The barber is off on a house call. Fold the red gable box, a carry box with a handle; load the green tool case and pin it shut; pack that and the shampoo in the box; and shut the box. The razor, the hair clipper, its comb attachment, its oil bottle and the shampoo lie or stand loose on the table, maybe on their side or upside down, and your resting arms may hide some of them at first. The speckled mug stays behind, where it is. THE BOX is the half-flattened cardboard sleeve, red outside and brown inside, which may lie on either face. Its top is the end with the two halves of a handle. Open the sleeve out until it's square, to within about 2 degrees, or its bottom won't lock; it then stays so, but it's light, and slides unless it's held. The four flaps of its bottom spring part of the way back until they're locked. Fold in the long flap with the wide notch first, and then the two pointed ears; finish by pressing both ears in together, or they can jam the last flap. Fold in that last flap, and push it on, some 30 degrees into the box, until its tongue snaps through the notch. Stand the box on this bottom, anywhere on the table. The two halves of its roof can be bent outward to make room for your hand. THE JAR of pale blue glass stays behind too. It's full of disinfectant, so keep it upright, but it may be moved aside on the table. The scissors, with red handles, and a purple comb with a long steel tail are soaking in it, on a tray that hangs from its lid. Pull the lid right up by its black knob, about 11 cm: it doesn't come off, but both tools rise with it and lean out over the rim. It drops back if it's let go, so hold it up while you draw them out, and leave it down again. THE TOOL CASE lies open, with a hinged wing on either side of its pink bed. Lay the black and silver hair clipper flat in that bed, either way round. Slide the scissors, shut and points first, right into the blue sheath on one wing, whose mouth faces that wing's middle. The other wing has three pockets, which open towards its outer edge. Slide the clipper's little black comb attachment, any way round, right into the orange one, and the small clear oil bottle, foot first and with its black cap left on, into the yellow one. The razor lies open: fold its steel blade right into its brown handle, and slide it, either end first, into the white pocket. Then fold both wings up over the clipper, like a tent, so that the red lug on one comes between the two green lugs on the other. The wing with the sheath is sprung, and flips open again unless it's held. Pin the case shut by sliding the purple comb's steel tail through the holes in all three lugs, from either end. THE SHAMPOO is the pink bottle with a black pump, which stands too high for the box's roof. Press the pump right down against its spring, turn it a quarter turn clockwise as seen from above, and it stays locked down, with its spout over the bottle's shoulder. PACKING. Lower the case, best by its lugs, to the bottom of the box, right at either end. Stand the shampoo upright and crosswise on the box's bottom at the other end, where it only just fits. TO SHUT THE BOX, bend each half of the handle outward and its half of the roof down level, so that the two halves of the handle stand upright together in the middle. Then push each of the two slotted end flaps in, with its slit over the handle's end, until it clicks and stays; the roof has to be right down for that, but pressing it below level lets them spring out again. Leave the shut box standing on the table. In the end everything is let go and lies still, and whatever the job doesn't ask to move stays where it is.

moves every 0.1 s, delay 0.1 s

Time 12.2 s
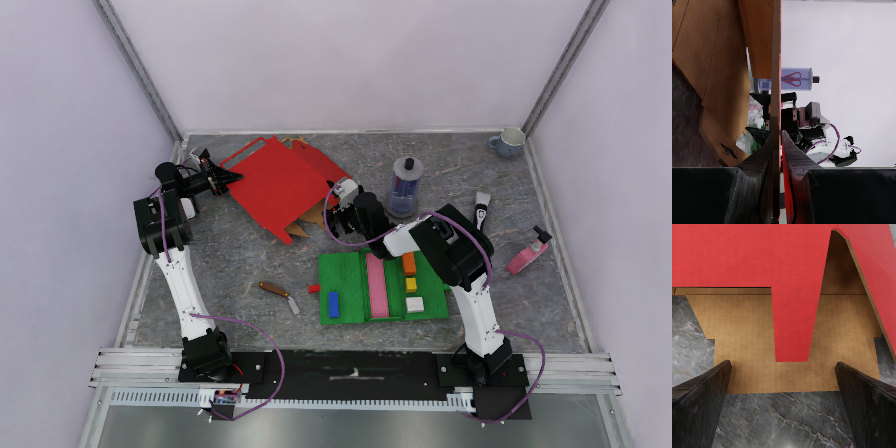C560 R493736392440538571576497565086 L427721417589501547500400503002

R510539487490500492500
R511538487490500492500 L504496503
R510538487490500492500 L507493506
R510538487490500492500 L510489509
R510539487490500492500 L513486511
R510539487490500492500 L516484513
R510539486490500491500 L518482514
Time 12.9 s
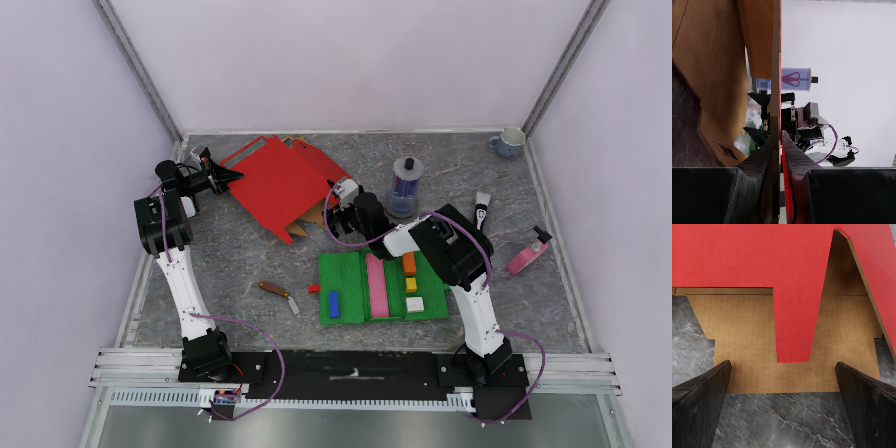C560 R493736392440537571576498565086 L428720418589501546500400504002

R510539486490499491500 L520481515
R510537486490499492500 L521481516
R510537486490499492500 L521481515
R510537486490499492500 L521481514
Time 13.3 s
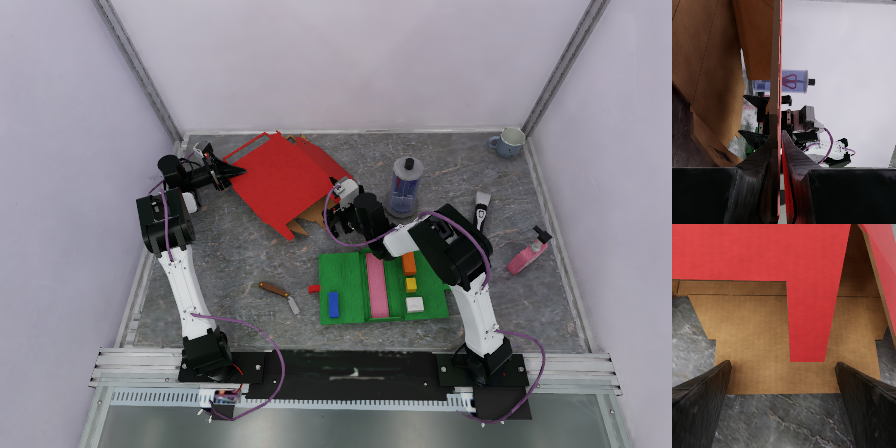C560 R493736393440537571576497565086 L430718420589501545499400505003

R510537485490499491500 L520482513502498501499
R510537485490499491500 L520483513502498501499
R510537485490499491500 L519483511503498501499
R510537485490499491500 L517484509504499502499
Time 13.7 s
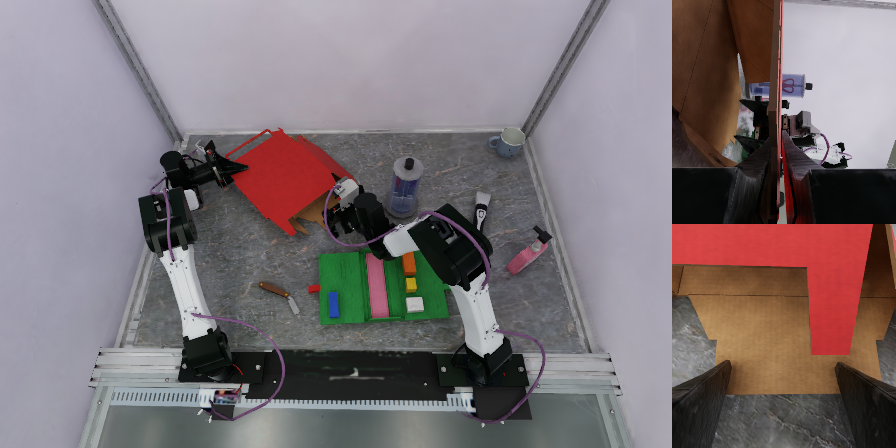C560 R493736393440537572576497565086 L432717422589502546499400506003

R510537485489499491500 L516486507504499502499
R510537485490499491500 L515486507504499502499
R510537485490499491500 L515486506504499502499
R510537485489499491500 L515486506504499501499
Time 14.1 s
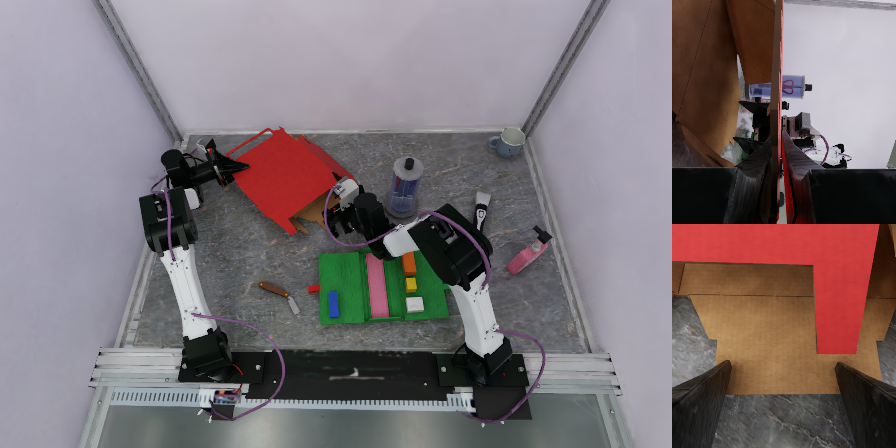C560 R494736393441537572576497565086 L432717423589502546499400506003

R510537485489499491500 L514487505504499501499
R510537485489499492500 L511491503503500501499
R510537485489499491500 L507495500
R510537485490499491500 L505497499
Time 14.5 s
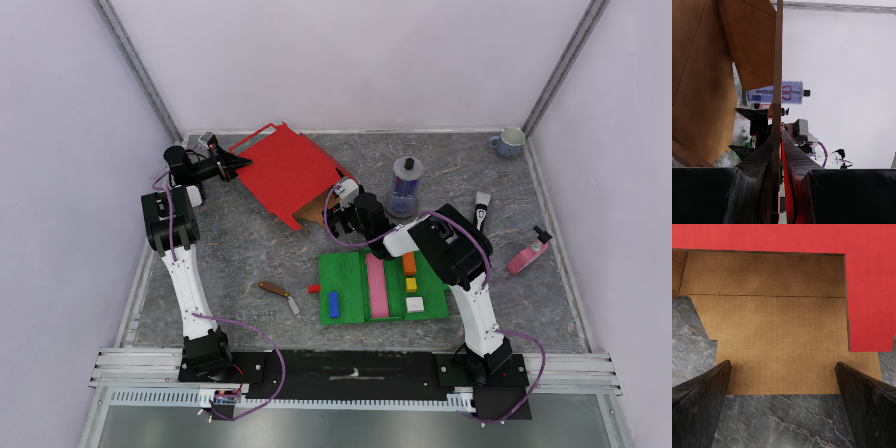C560 R494736393441537572576497565086 L435714424588502548499400505003

R510537485489499491500 L504497498
R510537485489499491500 L504497498
R510537485489499491500 L503498498
R510537485490499491500 L502499497
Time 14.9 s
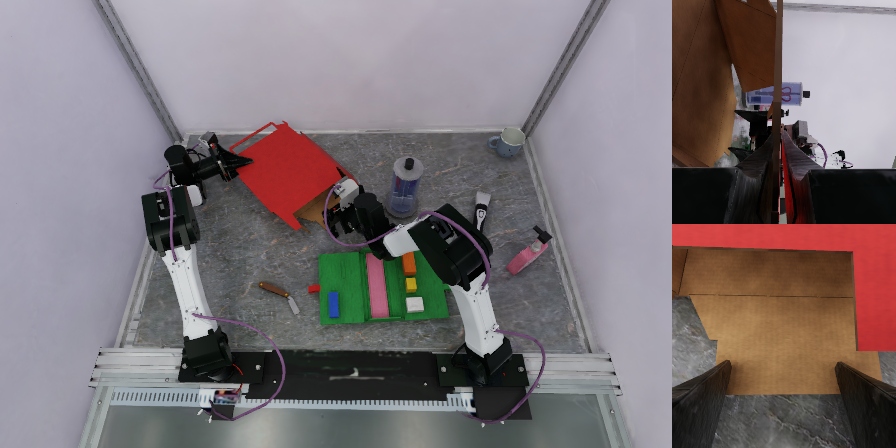C560 R494736393441537572576497565086 L435713425588502548500400504003

R510537485490499491500 L501500497
R510537485489499491500 L500501498
R510537485489499491500 L500501498
R510537485489499491500 L500501498
R510537485489499492500 L500501498
R510537485489499492500 L500501498
R510537485489499492500 L500501498
R510537485489499491500 L500501498
R509537485489499491500 L505499502
R509537485489499492500 L509497505
R510537485489499492500 L513494509
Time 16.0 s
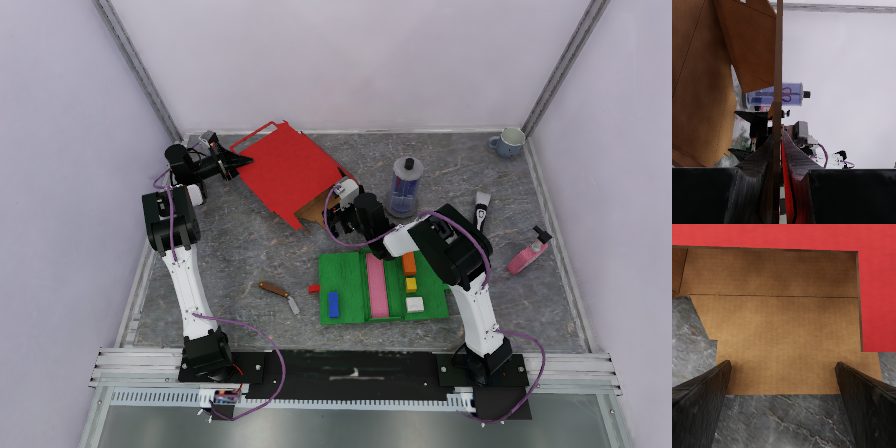C560 R494736393441537572576497565086 L436713425588502548500400503003

R510537485489499492500 L516493513
R510537485489499492500 L518494515
R509537485489499491500 L516498516
R509537485489499491500 L513502516496498499499
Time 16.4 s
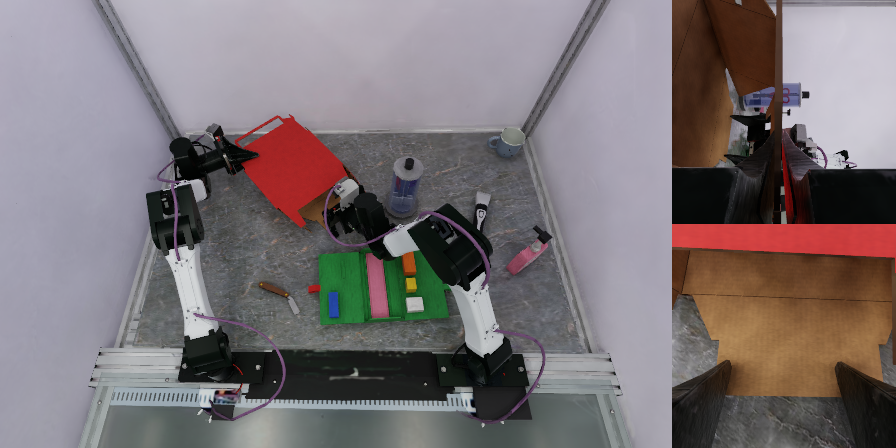C560 R494736393441536572576497564086 L441709428589501545501400500002

R509537484489499491500 L510505515496497499499
R509537485489499492500 L506508514496497499499
R509537485489499492500 L501511512496497499499
R509537485489499492500 L501512512496497499499
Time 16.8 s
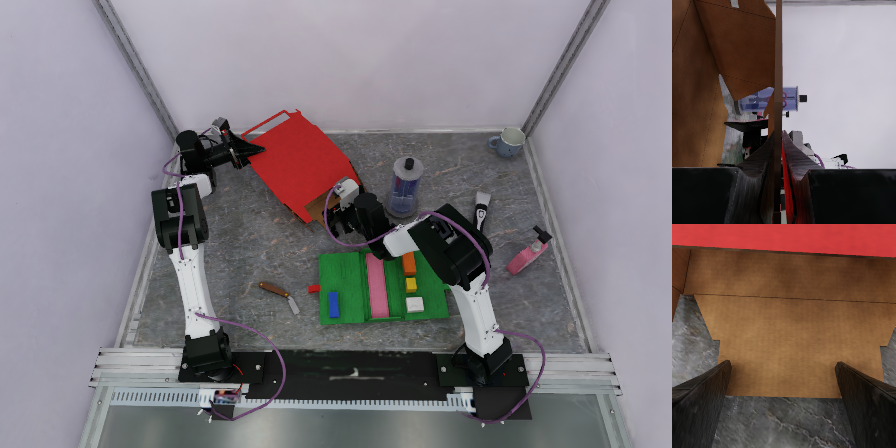C560 R494736393441536572576497564086 L445707430589501545502400499002

R509537484489499491500 L500514513496497498499
R509537485489499491500 L501514514495497498499
R509537484489499491500 L501515515495496498499
R509537484489498492500 L499515513495496498499
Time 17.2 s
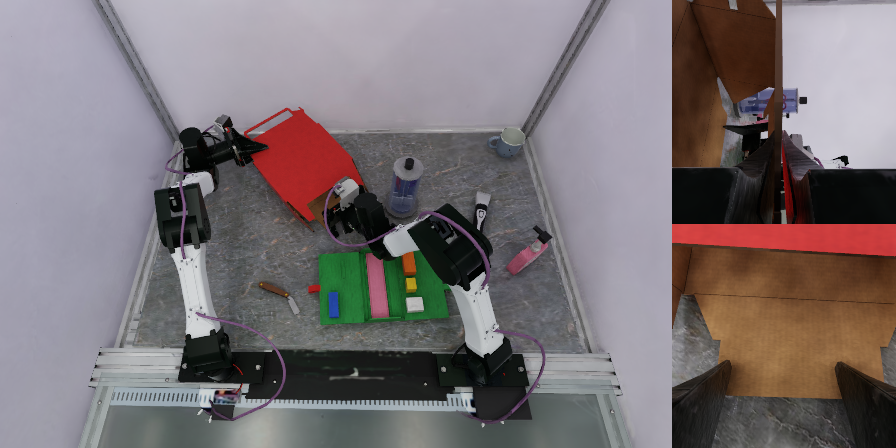C560 R494736393441536572577497564086 L447706432590501544502400499002

R509537484489498492500 L497515511495496498499
R509537484489498491500 L495515510495496498499
R510537485489499491500 L495516509495496498499
R509537485489499491500 L494516509495496498499
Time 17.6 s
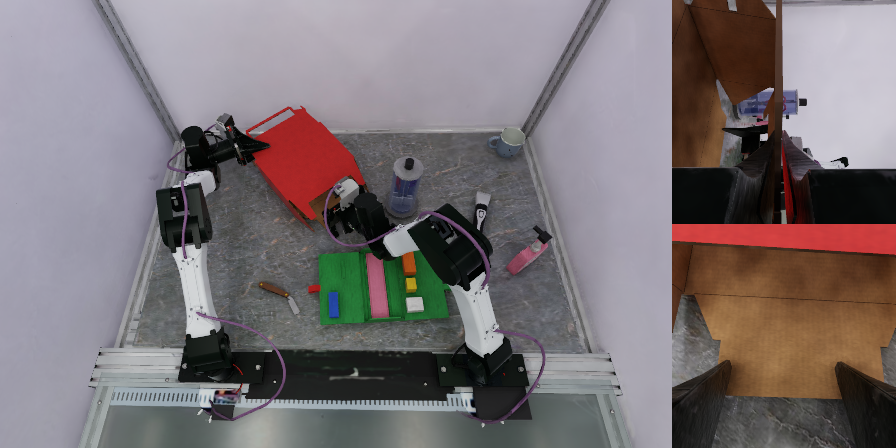C560 R494736393441536572577497564086 L448706432590501544502400499002

R510537485489499491500 L494516509495496498499
R510537485489499491500 L495515507495496499499
R509537485489499491500 L495513505496497499499
R509537484489498492500 L496511503497497499499
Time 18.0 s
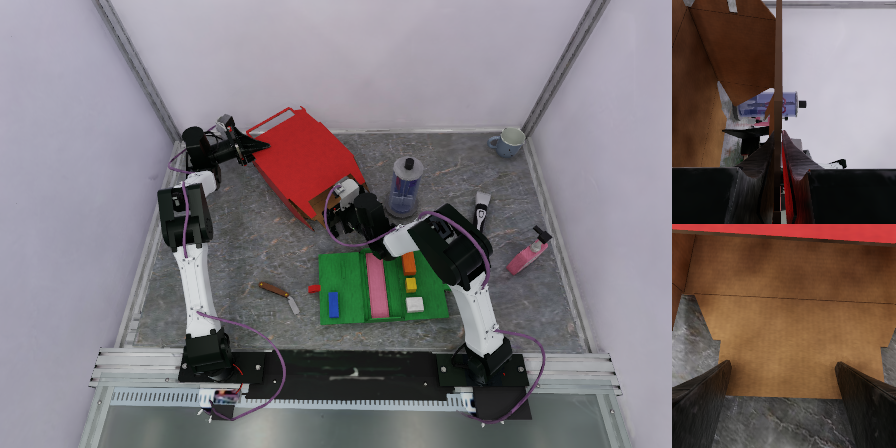C560 R494736393441536572577497564086 L448707433589501545501400501002

R509537484489498491500 L496509502497498500499
R509537484489498491500 L497507501
R510537485489499491500 L498505499
R510537485489499491500 L498504498
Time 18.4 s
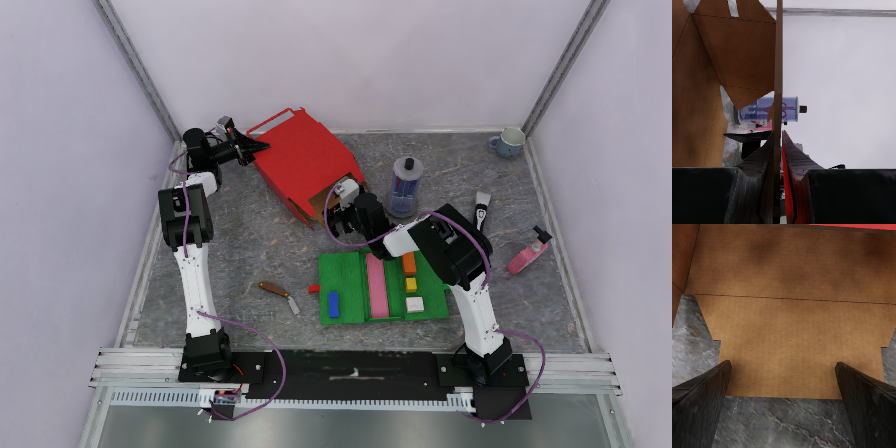C560 R494736393441536572577497564086 L447709434588501547500400502002

R510537485489499491500 L498504498
R510537485489499491500 L498504498
R510537485489499491500 L498503499
R509537484489498491500 L499502498
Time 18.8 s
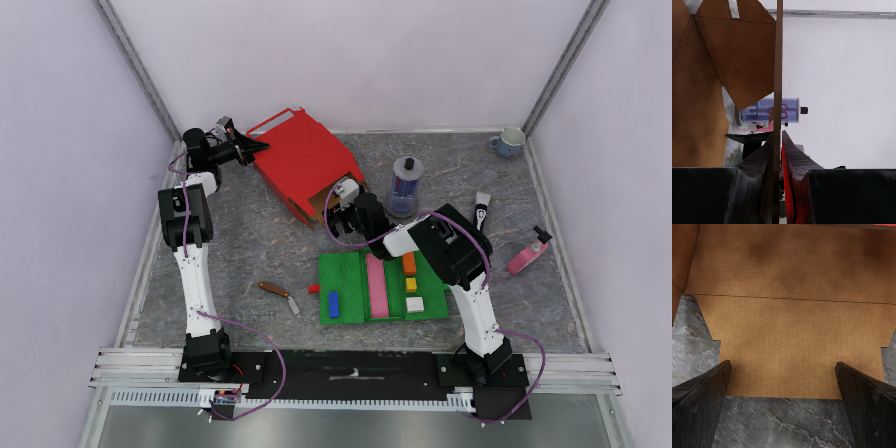C560 R494736393441536572577497564086 L447709435588502548501400503003

R509537484489498491500 L499502498
R509537484489498491500 L500501498
R509537484489499491500 L500501498
R510537485489499491500 L500500498
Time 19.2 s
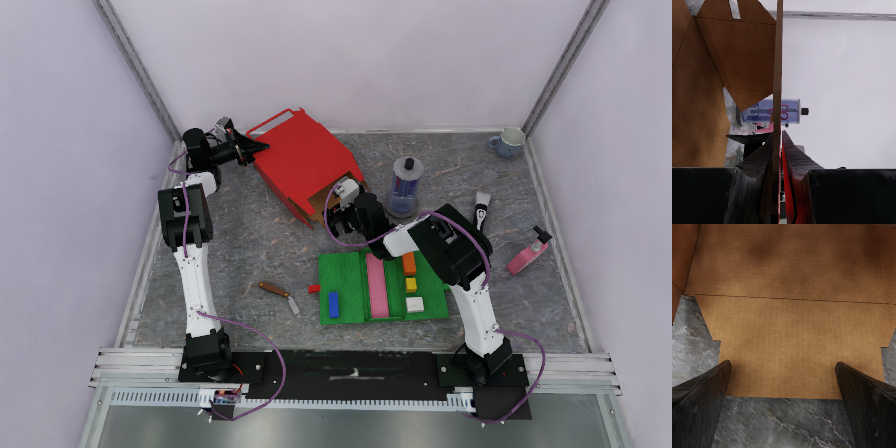C560 R494736393441536572577497564086 L447710435588502548501400503003

R510537485489499491500 L502500500
R509537484489498491500 L505501502500500499499
R509537484489498491500 L505501502
R509537484489498491500 L507501504
R510537485489499491500 L510501506
R510537485489499491500 L510501507500499499499
R510537485489499491500 L510501506
R509537484489498491500 L509501506
R509537484489498491500 L509501505
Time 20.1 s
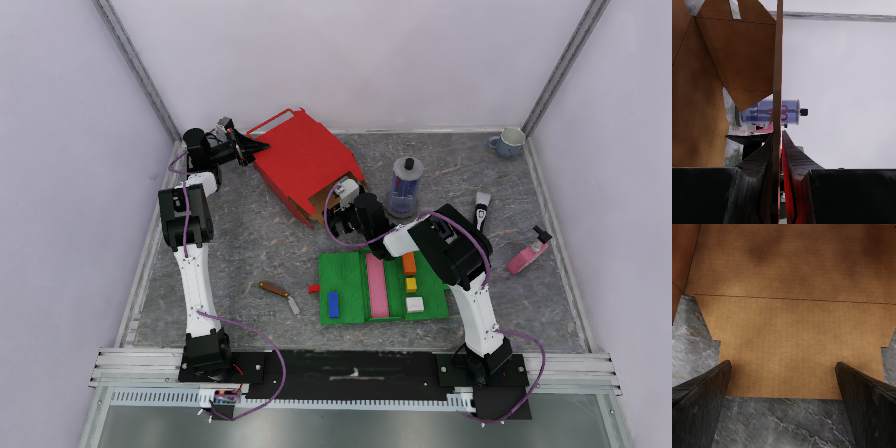C560 R494736393441536572577497564086 L447710435588502548500400504003

R509537484489498491500 L509501505
R510537485489499491500 L509501505
R510537485489499491500 L509501504
R510537485489499491500 L508501504
R509537485489499491500 L508501504
R509537484489498491500 L510501505
R509537484489498491500 L512501507
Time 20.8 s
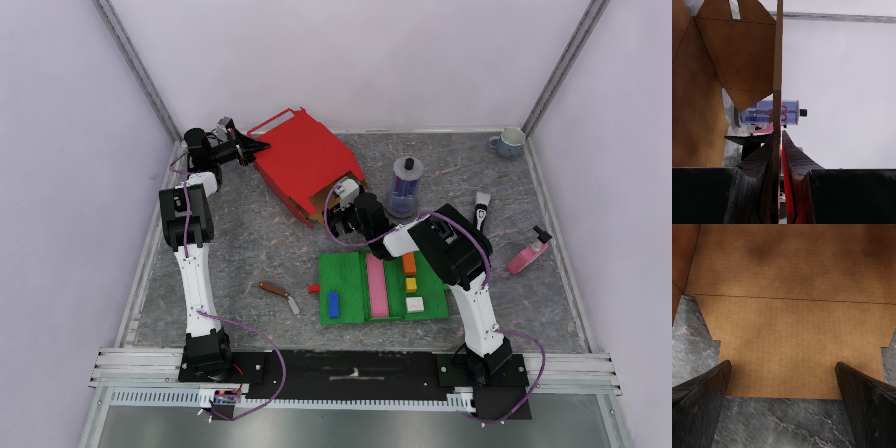C560 R494736393441536572577497564086 L448710436588502548500400504003

R509537484489498491500 L513501508
R510537484489499491500 L514501509
R510537485489499491500 L511501507
R510537485489499491500 L508501505
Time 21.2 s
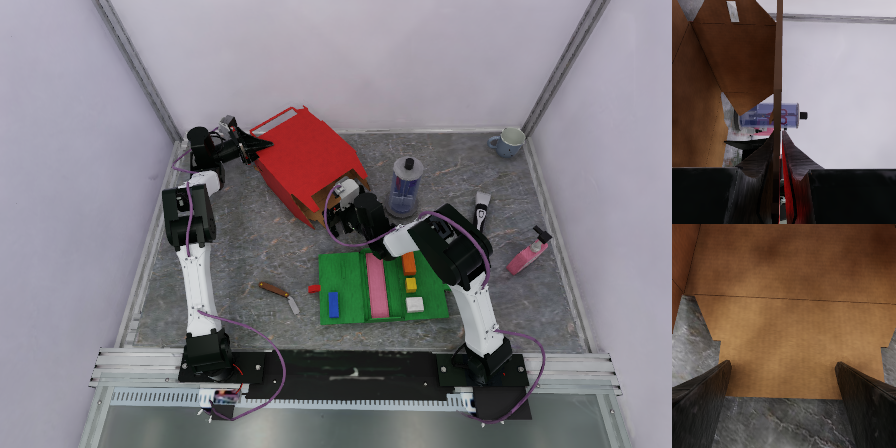C560 R494736393441536572577497564086 L450710437588502548500400503003

R509537484489498491500 L506501504
R509537484489498491500 L506502503
R509537484489498491500 L506502503
R510537485489499491500 L506502503
R510537485489499491500 L506502502
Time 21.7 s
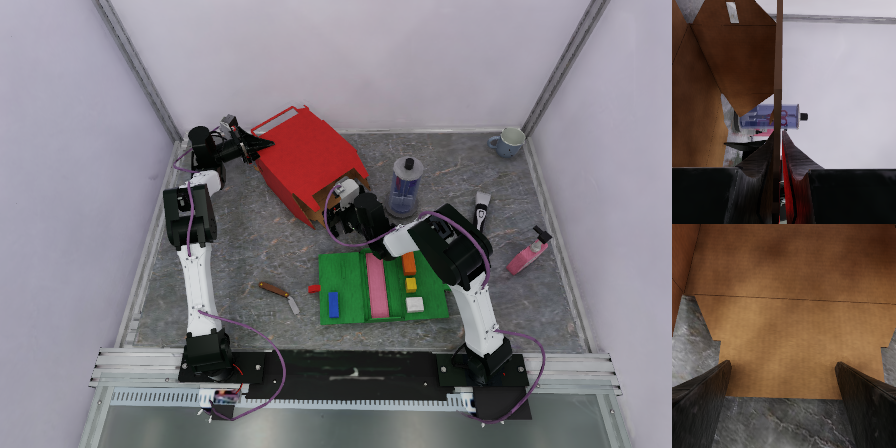C560 R494736393441536572577497564086 L450710438588502548500400503002

R510537485489499491500 L505501502
R509537484489499491500 L505502502
R509537484489498491500 L503502500
R509537484489498491500 L501502498
R509537484489498491500 L499502496
R510537485489499491500 L497502495
R510537485489499491500 L497502496
R510537485489499491500 L497502496
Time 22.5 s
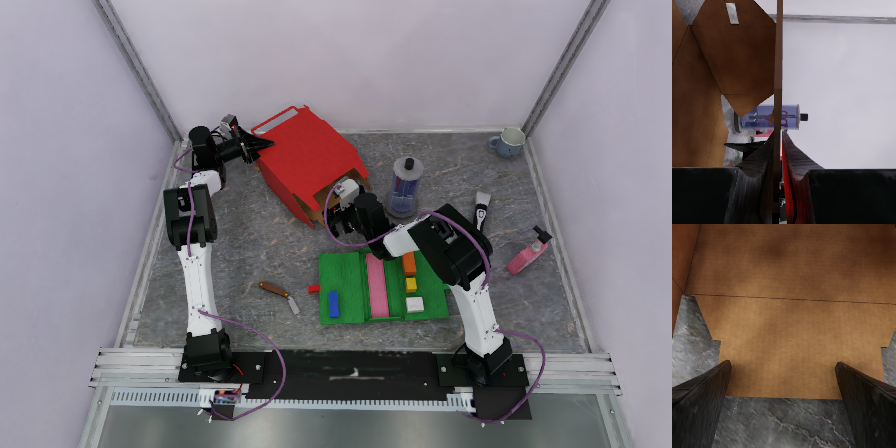C560 R494736393441536572577497564086 L450710438587501549500400502002

R509537485489499491500 L497502496
R509537485489498491500 L497502496
R509537484489498491500 L497502496
R509537484489498491500 L497502496
R510537485489499491500 L497502496
R510537485489499491500 L497502496
R510537485489499491500 L496501495
R509537484489499491500 L495501494
R509537484489498491500 L494500493
R509537484489498491500 L493499493
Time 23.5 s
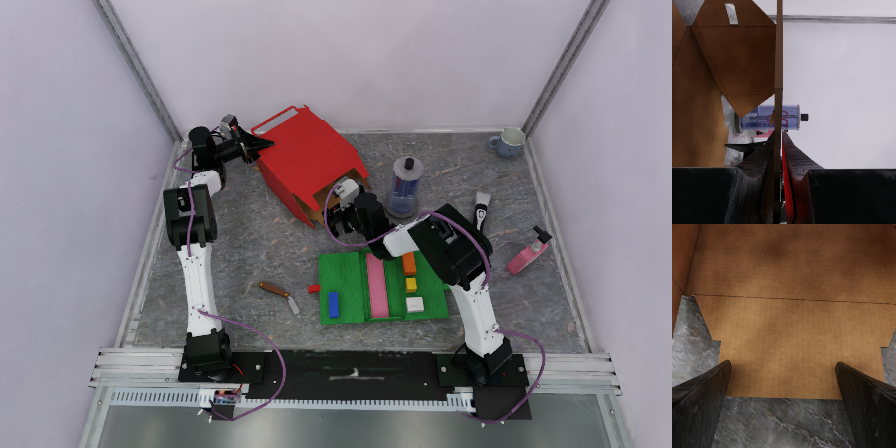C560 R494736393441536572577497564086 L450710437587501549500400502002

R509537484489498491500 L494499493
R510537485489499491500 L494499494
R510537485489499491500 L494499494
R510537485489499491500 L494499494
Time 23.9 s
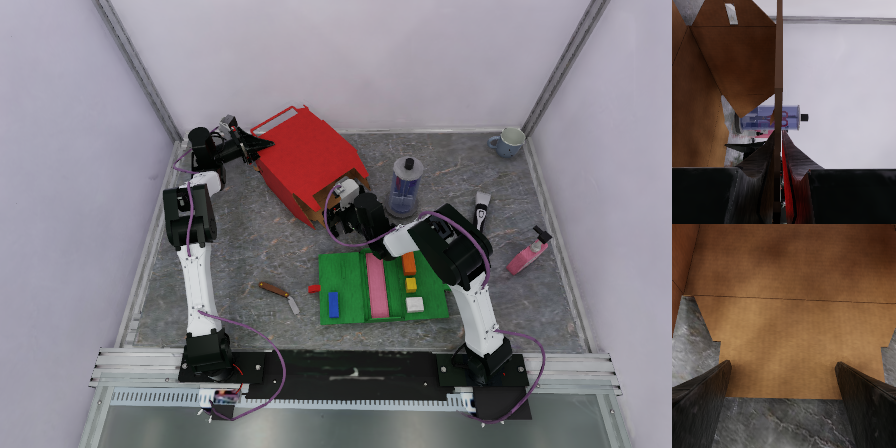C560 R494736393441536572577497564086 L450710437587501549500400502002

R509537484489498491500 L494499494
R509537484489498491500 L494499494
R509537484489499491500 L494499494
R510537485489499491500 L494499494
R510537485489499491500 L492499492
R509537484489498491500 L490498491
R509537484489498491500 L491498491
R509537484489498491500 L492498492
R510537485489499491500 L492498492
R510537485489499491500 L493498493
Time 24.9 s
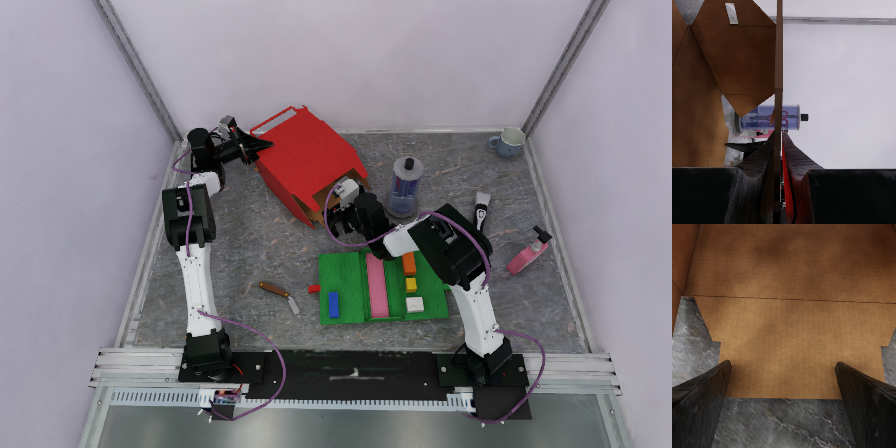C560 R494736393441536572577497564086 L449710437587501550500400502002

R510537485489499491500 L493498493
R509537484489499491500 L493498493
R509537484489499491500 L493498493
R510537485489499491500 L493498493
R509527485488499490500 L493498493
R510516486486499489500 L493498493
R510506486485500488500 L493498493
R510497487484500487500 L493498493
R510482487485500489500 L493498493
R508468489487500490500 L493498493
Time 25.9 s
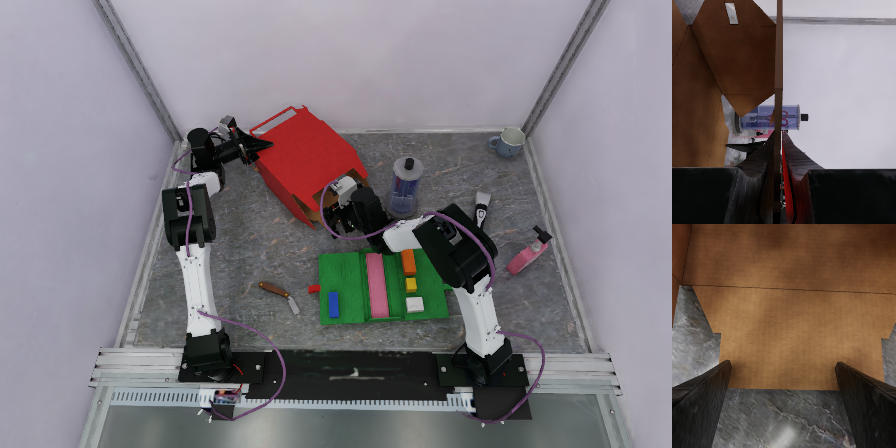C560 R495736391445550567576497565086 L449710437587501550500400502002

R506464492491501494500 L493498493
R501450497495500497500 L493498493
R497435502499499500500 L493498493
R493426507502499502500 L493498493
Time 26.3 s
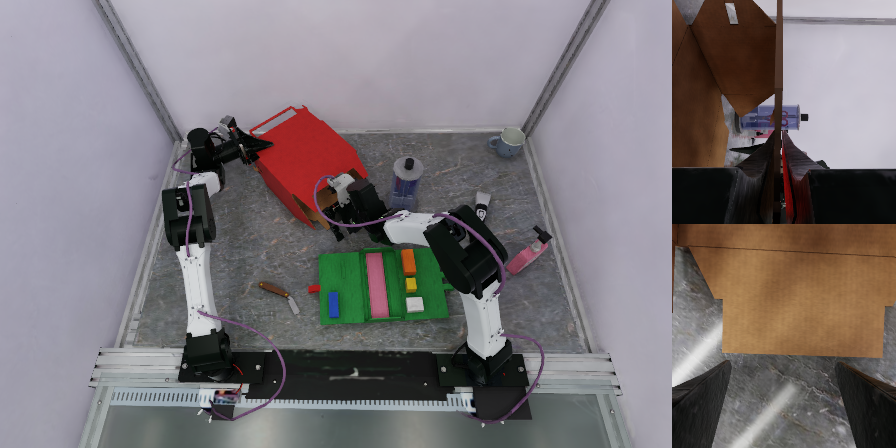C560 R499735386451565558576498565086 L449710437587501550500400502002

R491431509505499504500 L493499493
R484430512505494505500 L493498493
R479433513502490504500 L493498493
R478438513502489503500 L493498493
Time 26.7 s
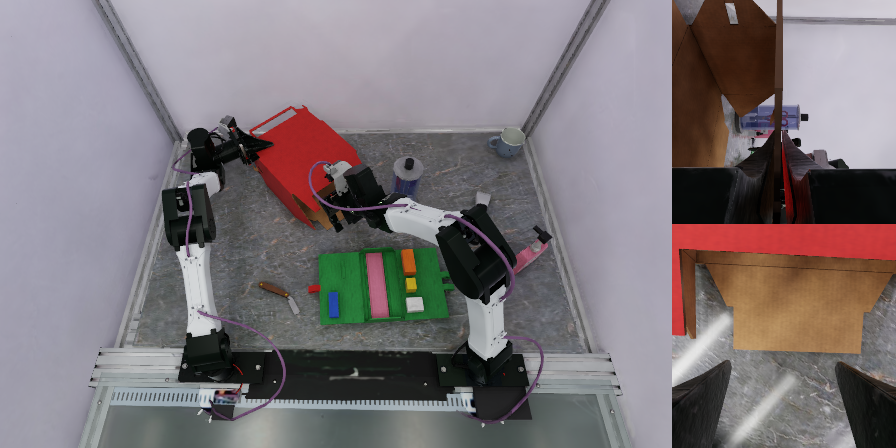C560 R497722387451567556574499567086 L449710437587501550500400502002

R471440515502485504500 L496493491502501502499
R471454510498482501500 L500489488505500505499
R474468508496482499500 L501487488506500505499
R482476504498487500500 L504482487509499507499
